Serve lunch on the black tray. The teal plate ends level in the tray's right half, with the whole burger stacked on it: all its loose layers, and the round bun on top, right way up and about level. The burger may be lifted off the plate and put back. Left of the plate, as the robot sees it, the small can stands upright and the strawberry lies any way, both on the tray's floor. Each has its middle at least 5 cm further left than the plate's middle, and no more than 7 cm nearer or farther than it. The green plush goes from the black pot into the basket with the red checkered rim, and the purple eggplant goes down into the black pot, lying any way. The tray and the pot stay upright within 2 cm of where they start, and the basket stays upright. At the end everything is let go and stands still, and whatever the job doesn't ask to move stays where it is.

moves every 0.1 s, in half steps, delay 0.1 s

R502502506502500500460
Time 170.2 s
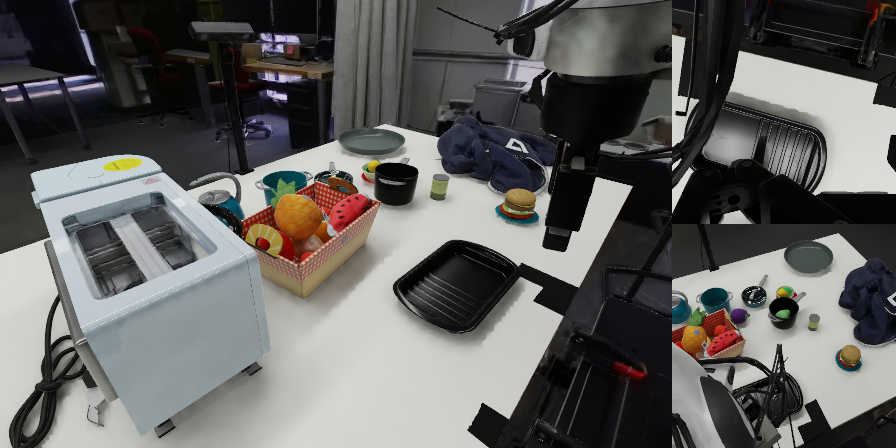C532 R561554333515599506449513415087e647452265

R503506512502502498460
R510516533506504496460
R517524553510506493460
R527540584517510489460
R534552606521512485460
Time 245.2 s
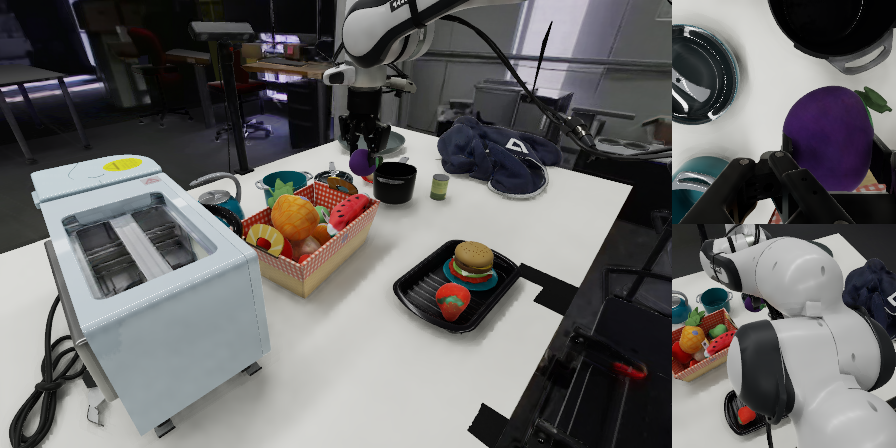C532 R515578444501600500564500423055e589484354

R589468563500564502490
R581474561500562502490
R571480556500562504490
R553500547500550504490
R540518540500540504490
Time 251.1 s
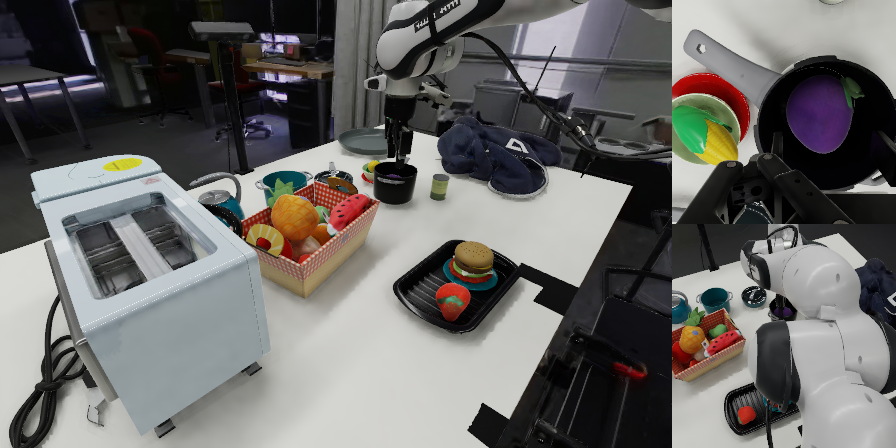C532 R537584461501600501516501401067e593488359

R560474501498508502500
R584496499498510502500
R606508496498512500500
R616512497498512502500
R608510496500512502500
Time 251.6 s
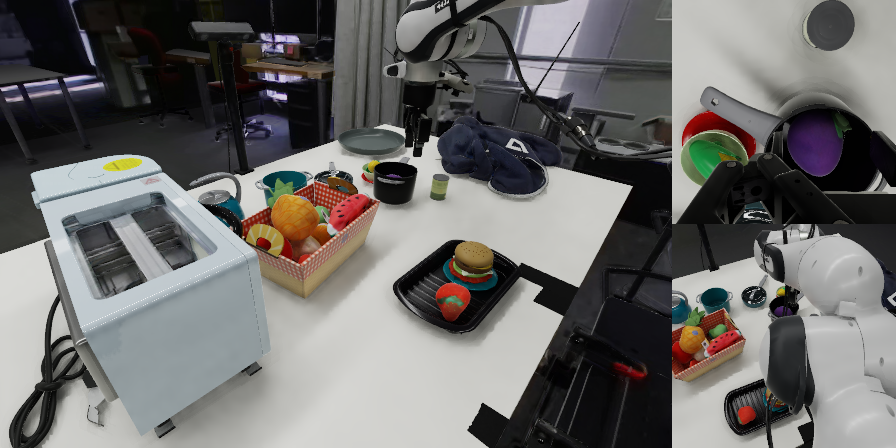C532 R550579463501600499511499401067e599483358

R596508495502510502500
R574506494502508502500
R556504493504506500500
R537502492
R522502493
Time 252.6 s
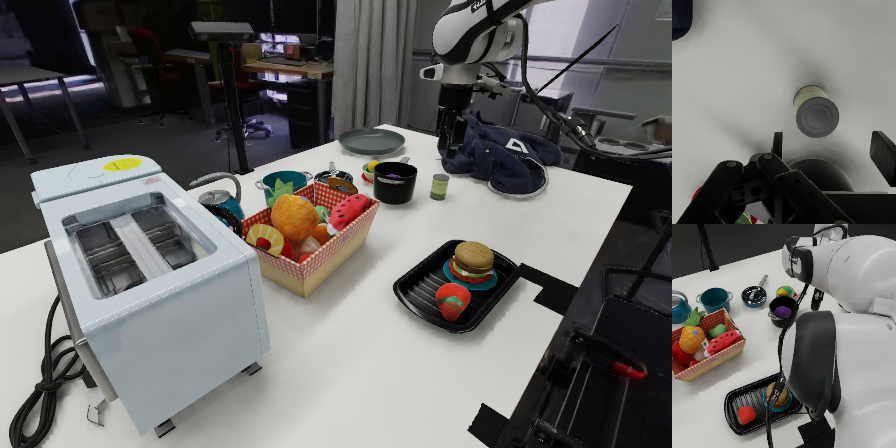C532 R569580463501600499504499400067e607478356

hold
hold
hold
hold
hold
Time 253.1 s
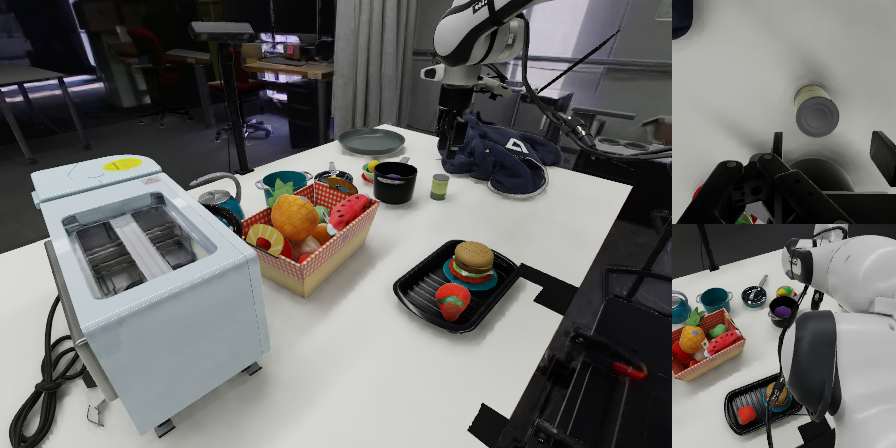C532 R569581463501600500504500400067e607477355

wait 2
R498516502
R496530502
R494552502
R492570504500502502500
R492578508
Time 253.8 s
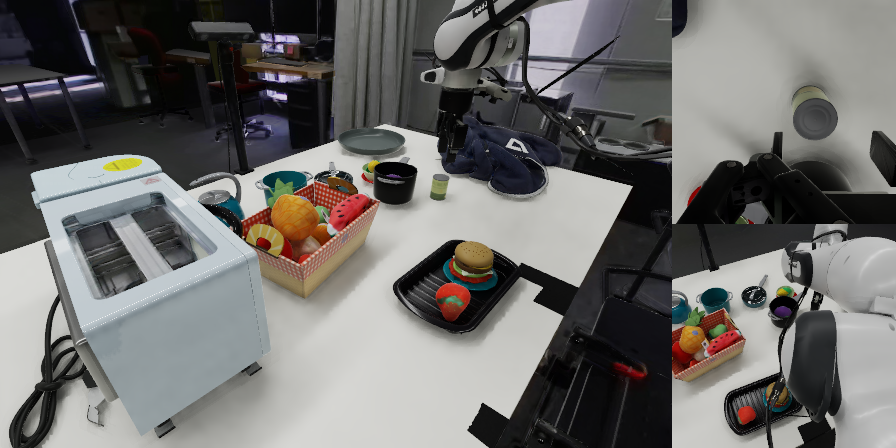C532 R569583462500600500504500400067e607477355

R491582510
R491574510
R491564510
R491554512
R493546512
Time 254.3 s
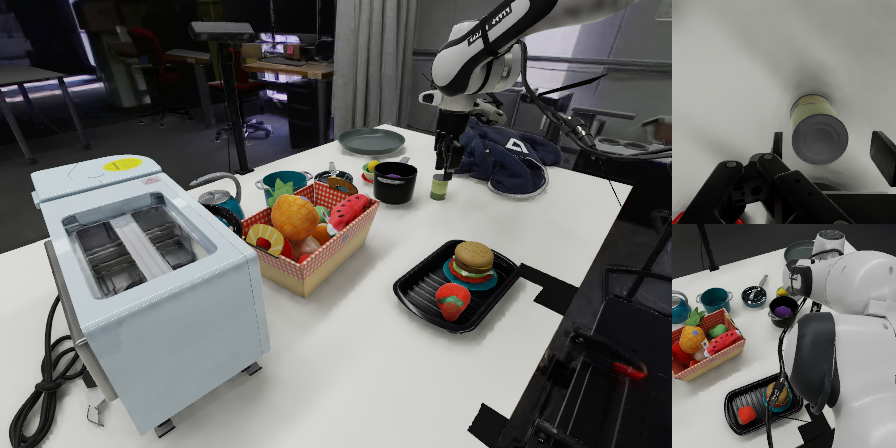C532 R569595461499600500504500400067e606481358

R493538512
R493532512
R493524512
R493518512
R493514512
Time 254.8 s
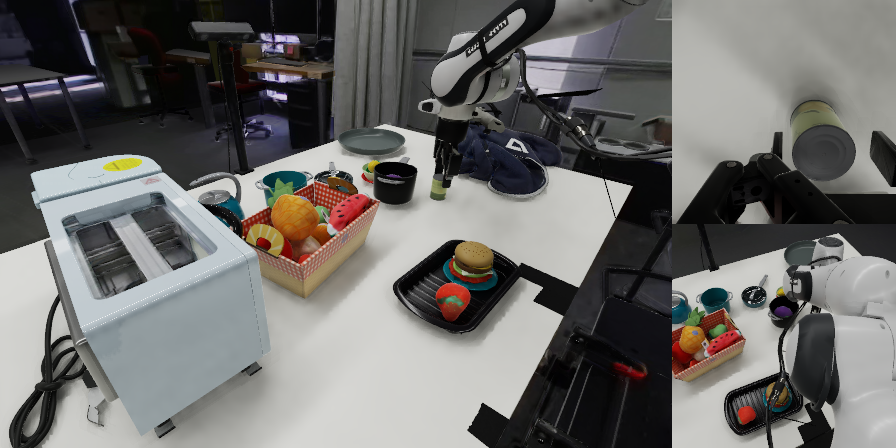C532 R569600461499600500504500400067e606483359

R491512512
R493512512500500498460
R493508512500500498460
R497504512500502498460
R500502508500502498460
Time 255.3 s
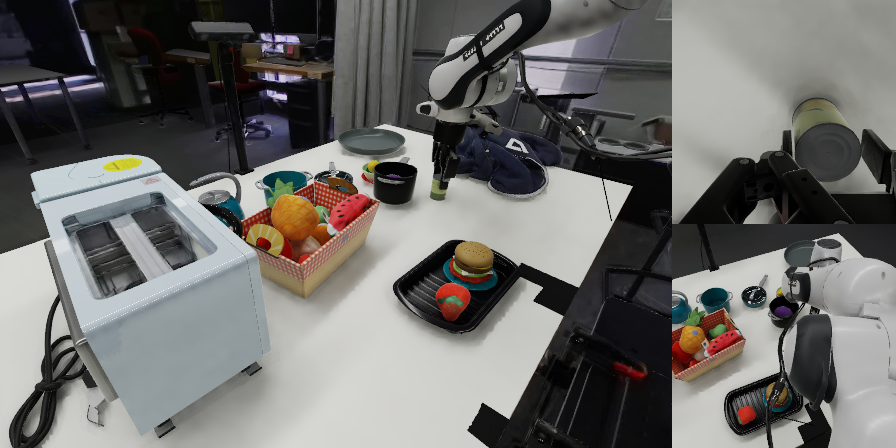C532 R568601462499600500504500400051e606484360

R502498504500502498460
R504500500498500498460
R504500496498500498460
R502500494498500498460
R502500494
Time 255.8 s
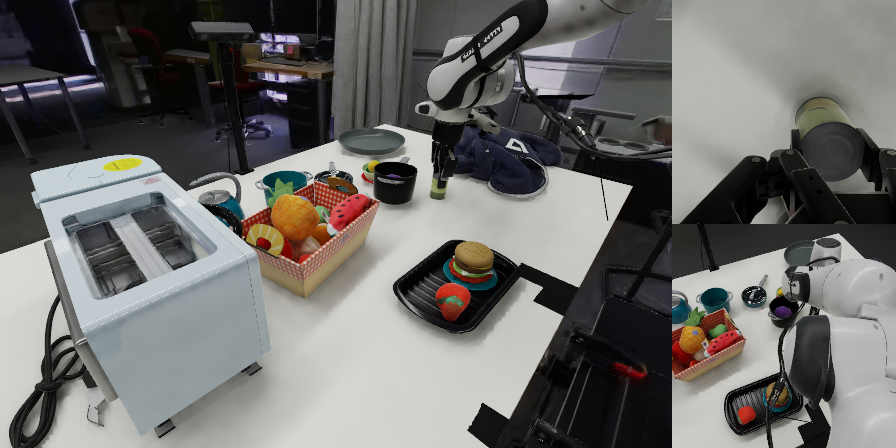C532 R568601463499600501504501400043e605486361

R500500494
R500500496
R500500496
hold
hold
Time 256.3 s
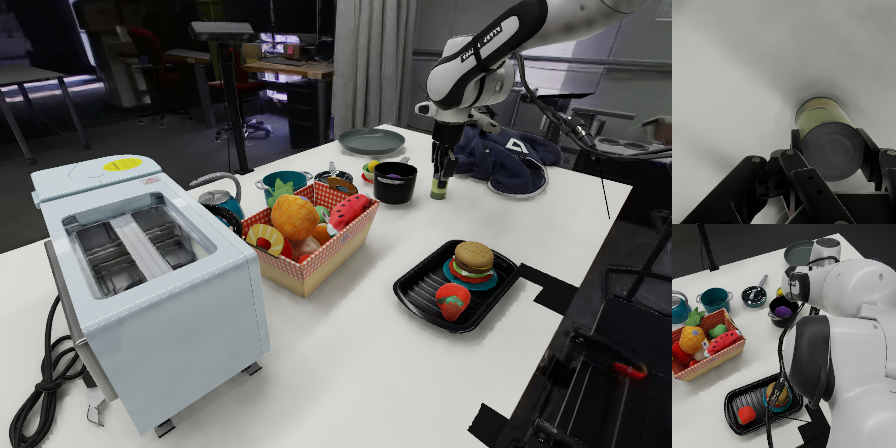C532 R568601463500600500504500400043e605486361

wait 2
R500488498
R500476498
R500462498
R500450500
R500446500
R500448498502502502490
R505444490502512502490
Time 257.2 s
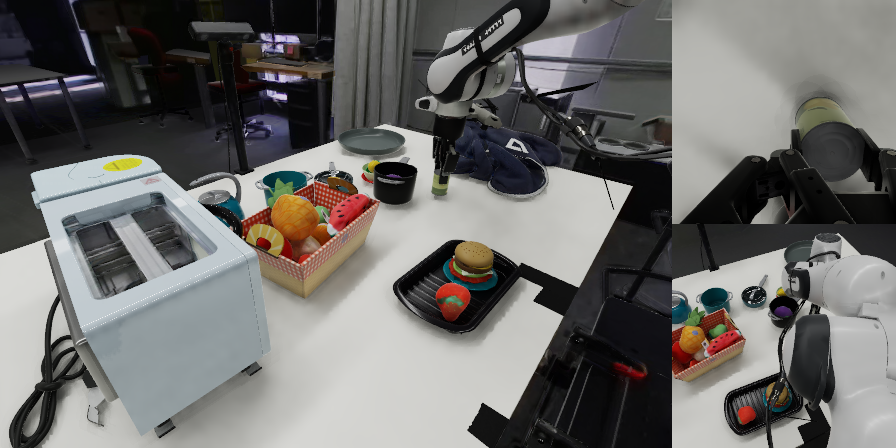C532 R569597463501600500504500400043e605484360

R511440483502520502490
R520422465500536502490
R527406447500550502490
R524402423500560504490
R519402405500566504490
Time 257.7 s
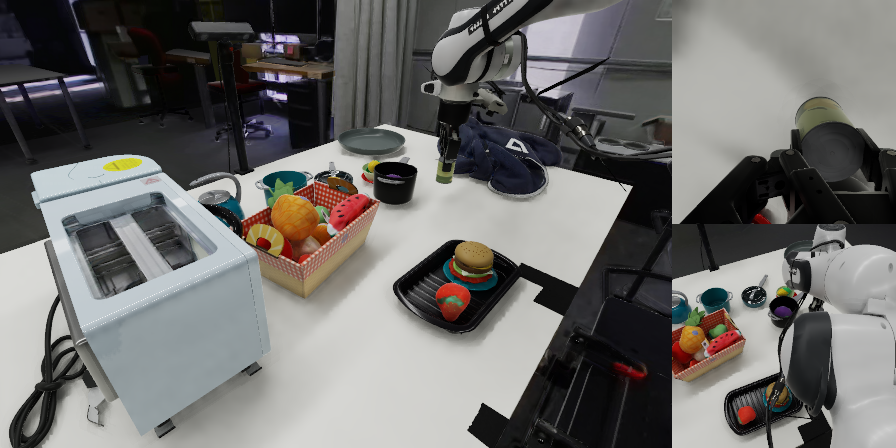C532 R571587462501600500485501401043e606478356

R505420378500570504490
R494438361500572502490
R477460340502578502490
R466474328504580502490
R458484317504584504490
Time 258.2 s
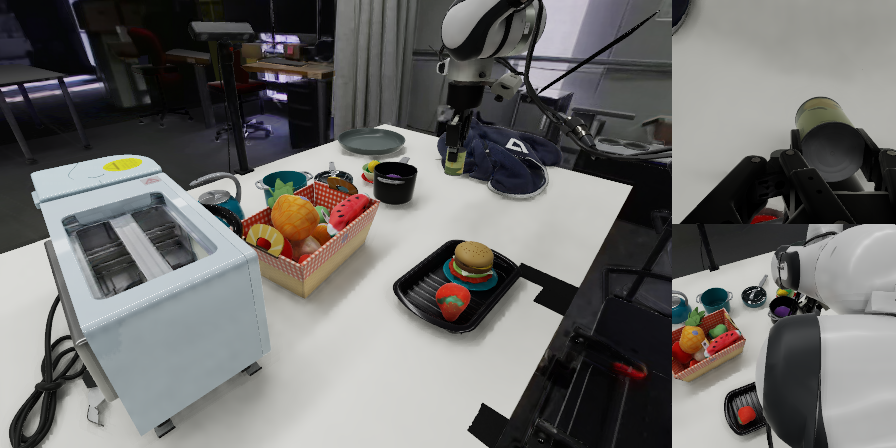C532 R569576445502600499444500417043e605463342

R459488311506586504490
R463488312506586504490
R465486314506586504490
R468486322508582506490
R470486332508580506490
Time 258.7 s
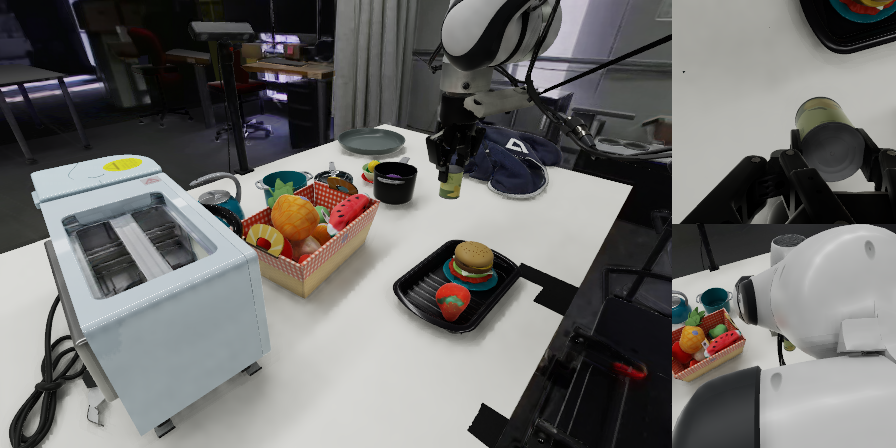C532 R558576414503600498410502457043e604452324

R473488344508574506490
R472488352506570506490
R474490364506562506490
R475492374506558506490
R480498387506552506490
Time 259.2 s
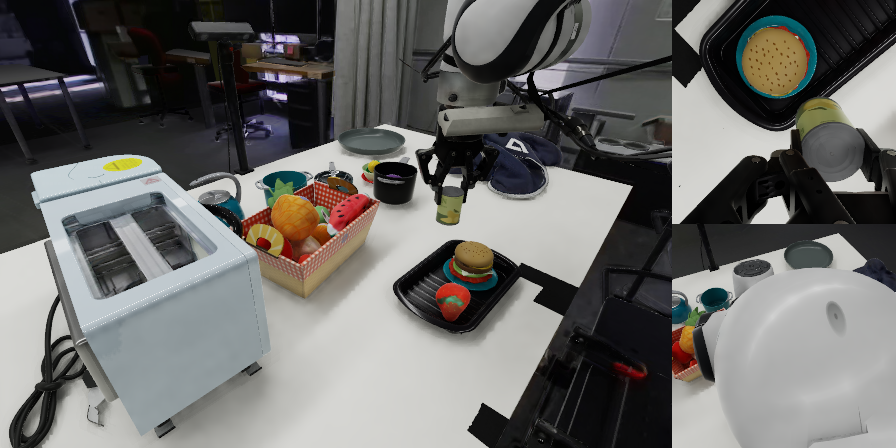C532 R550575388503600498400503499043e607446308

R482504397506550506490
R489516415506544506490
R492526429504538506490
R497542450504526506490
R502552466504516506490
